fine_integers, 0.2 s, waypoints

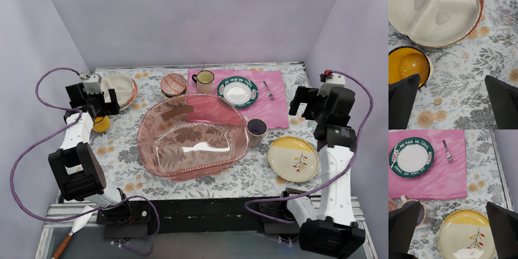R 297 -355 290, 91 -8 -42, -12 -99 -7, 91. L 399 390 160, 78 -7 -62, 0 -99 11, 91. Camera -208 18 982, 51 1 -86, -1 -100 -2
29719,-35527,29045,26304,-2089,16904,9070,39924,39034,16022,27397,695,13238,9120

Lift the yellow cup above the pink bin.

29720,-35528,29048,26303,-2088,16905,9070,41759,42000,14509,28576,6,13431,9120
